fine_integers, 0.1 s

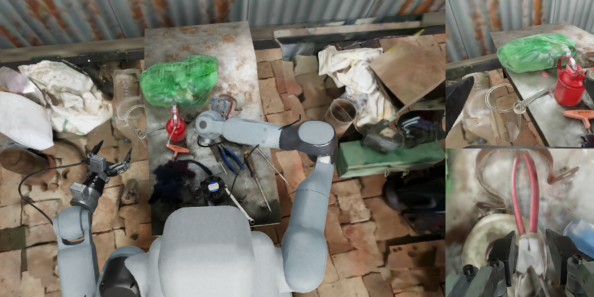R 593 -50 32, 47 -18 -86, -35 -94 1, 32. L 417 319 229, 92 -28 -27, -30 -95 -2, 101. Camera 8 -21 1276, 34 -2 -94, -3 -100 0
59310,-5043,3233,28956,-5209,7782,3165,41677,31890,22877,23516,-3763,17853,10140

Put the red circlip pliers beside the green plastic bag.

59404,-4954,2488,28964,-5208,7786,3300,41677,31890,22877,23516,-3763,17853,10140
